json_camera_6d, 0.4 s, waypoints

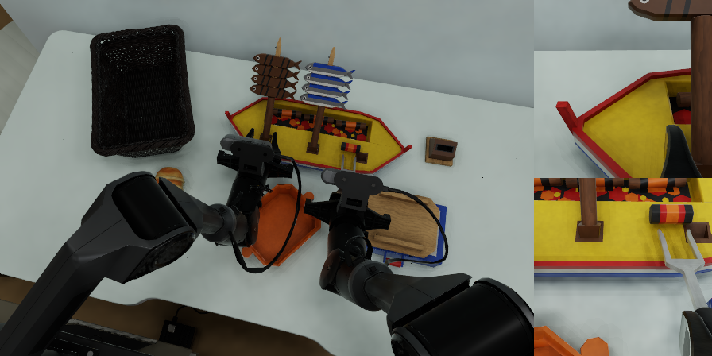R 147 30 773, 16 -43 89, 98 19 -8, 13. L -8 -81 831, 20 -77 60, 98 19 -7, 39. Camera 823, 0 -37 -93
{"right": {"position": [0.147, 0.030, 0.773], "rotation": [0.133, -0.882, -0.451, 0.979, 0.188, -0.079], "gripper": 0.013}, "left": {"position": [-0.008, -0.081, 0.831], "rotation": [0.063, -0.603, -0.795, 0.979, 0.194, -0.070], "gripper": 0.039}}

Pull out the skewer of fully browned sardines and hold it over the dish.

{"right": {"position": [0.150, 0.028, 0.781], "rotation": [0.133, -0.886, -0.444, 0.977, 0.192, -0.091], "gripper": 0.000}, "left": {"position": [-0.004, -0.094, 0.841], "rotation": [0.062, -0.605, -0.794, 0.979, 0.191, -0.070], "gripper": 0.040}}
